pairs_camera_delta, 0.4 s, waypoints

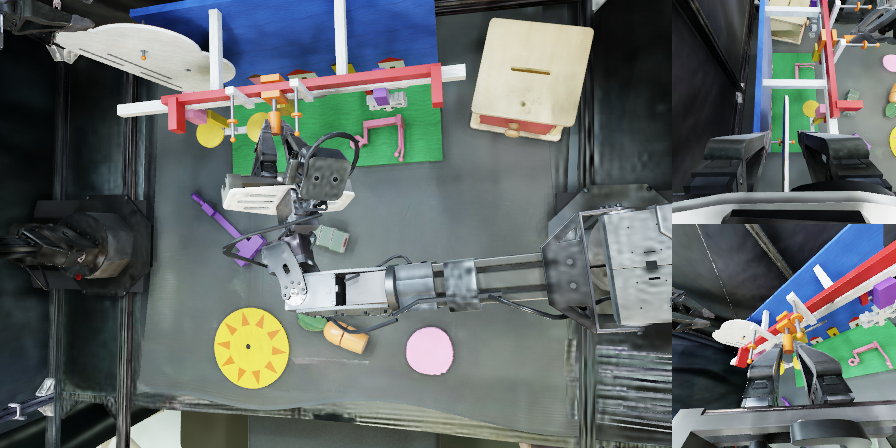R -76 -118 598, -18 -91 37, 90 0 45, 14. L -294 -249 561, 73 4 68, 2 100 -8, 24. Camera 875, -23 -5 -97

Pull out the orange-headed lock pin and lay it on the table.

R: position x=+0 y=+9 z=+0 rotation rx=+0.2 ry=-0.3 rz=+0.1 grip=-14 | L: position x=+0 y=+0 z=+0 rotation rx=-0.2 ry=+0.3 rz=+0.5
